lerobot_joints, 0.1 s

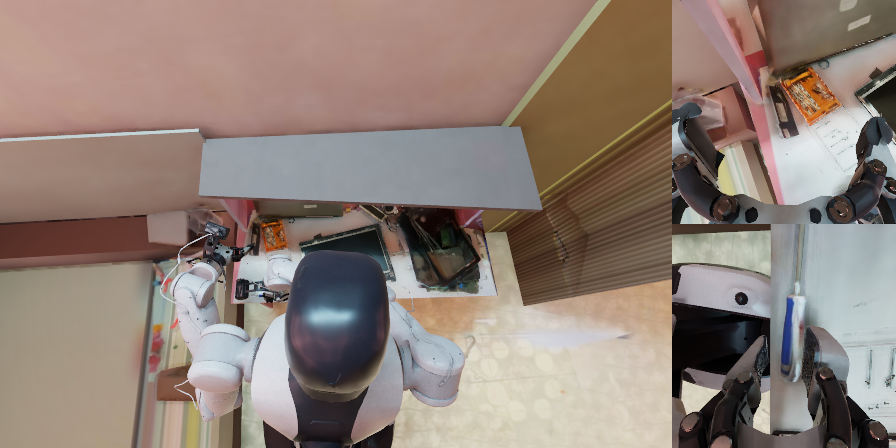R joints -45 -108 11 -62 -49 -20 73, 204 255 49, -17 34 -92, 98 12 -14, 31. L joints 109 -81 -122 -134 52 -30 -60, 362 343 240, 81 -22 -55, -27 -96 -2, 120. Camera 50 -12 1342, 33 2 -95, 5 -100 0
{"right_j1.pos": -44.5, "right_j2.pos": -108.3, "right_j3.pos": 10.9, "right_j4.pos": -62.1, "right_j5.pos": -49.2, "right_j6.pos": -19.7, "right_j7.pos": 72.8, "right_grip.pos": 26, "left_j1.pos": 108.5, "left_j2.pos": -80.6, "left_j3.pos": -122.3, "left_j4.pos": -134.4, "left_j5.pos": 51.8, "left_j6.pos": -30.0, "left_j7.pos": -60.4, "left_grip.pos": 100}

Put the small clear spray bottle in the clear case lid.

{"right_j1.pos": -42.9, "right_j2.pos": -101.1, "right_j3.pos": 12.8, "right_j4.pos": -74.2, "right_j5.pos": -46.3, "right_j6.pos": -18.8, "right_j7.pos": 81.1, "right_grip.pos": 20, "left_j1.pos": 108.5, "left_j2.pos": -80.6, "left_j3.pos": -122.3, "left_j4.pos": -134.4, "left_j5.pos": 51.8, "left_j6.pos": -30.0, "left_j7.pos": -60.4, "left_grip.pos": 100}
